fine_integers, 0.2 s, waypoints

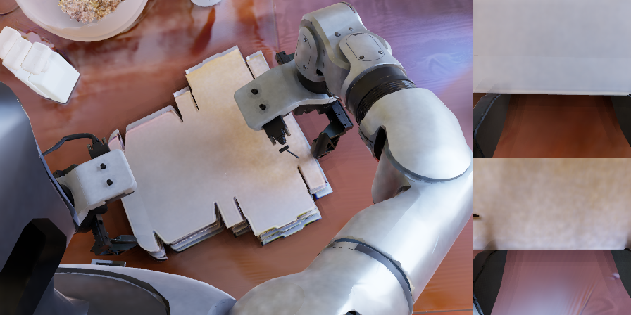R 284 -80 13, -15 28 -95, 87 49 1, 82. L 160 135 13, 18 -30 -94, -87 -50 -1, 81. Camera 6 -197 721, 30 25 -92, 11 -97 -23
28394,-8003,1268,-14382,-24622,-2438,8153,16005,13518,1279,25386,-14716,4690,8055

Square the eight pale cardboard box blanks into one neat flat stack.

27305,-7135,1150,-13767,-24521,-2518,8180,15668,12945,1264,25163,-14567,4672,8163
